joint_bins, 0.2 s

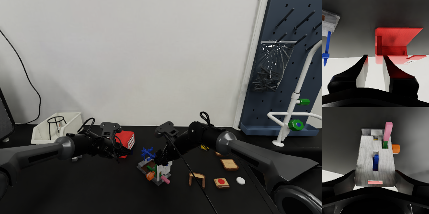R joints 25 121 -99 24 40 -36, 475 -28 125, 45 47 -76, -73 69 -1, 74. L joints -16 117 -84 14 19 -18, 530 169 103, 75 -15 -64, 19 98 -1, 23. Camera -1 -16 531, 92 0 -39, 0 -100 0

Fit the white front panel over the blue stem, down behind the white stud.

128 129 130 129 126 127 97 128 128 128 128 128 128 70
